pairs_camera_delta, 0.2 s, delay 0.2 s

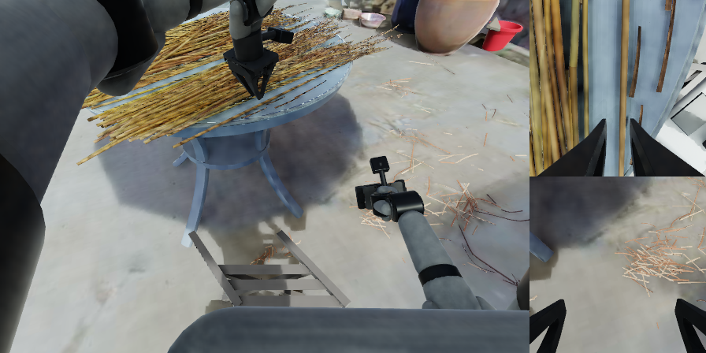R 343 47 812, 14 -7 99, 98 -17 -15, 89. L -18 -189 590, 13 60 79, 70 52 -50, 19. Base. Camera 335, 0 -69 -73

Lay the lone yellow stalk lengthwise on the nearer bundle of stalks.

R: position x=+0 y=+0 z=+0 grip=+1 | L: position x=+2 y=+5 z=+6 rotation rx=+0.1 ry=+0.3 rz=-0.2 grip=+2 | base forward=+0 left=+0 turn_left=+0.0
